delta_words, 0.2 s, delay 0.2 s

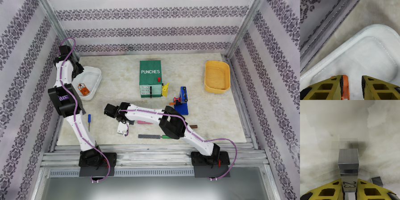R -153 935 399, -2 94 34, -97 -10 20, 12. L -481 823 662, -23 89 40, 78 -8 62, 22. Camera 957, -2 87 49, 100 2 0

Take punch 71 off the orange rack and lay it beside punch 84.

R left 12 down 5 away 4 tipaway 2 tipleft 2 close 4 L left 10 down 18 near 30 tipnear 7 ccw 3 tipright 1 open 1
